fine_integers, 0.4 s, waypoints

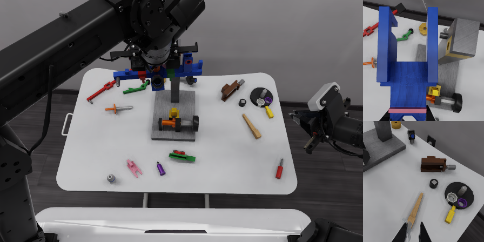R 304 -308 190, 63 56 -54, 70 -70 9, 9. L 380 51 290, 50 8 -86, 15 -99 -1, 28. Camera 0 -1 700, 48 -2 -88, 1 -100 3
30396,-30782,18962,-23077,-10243,-13220,934,37997,5077,28971,-29769,-2185,-8098,2812

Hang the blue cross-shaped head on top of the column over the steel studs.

30399,-30773,18957,-23069,-10241,-13213,936,38945,1672,30161,-30351,-242,-8033,0
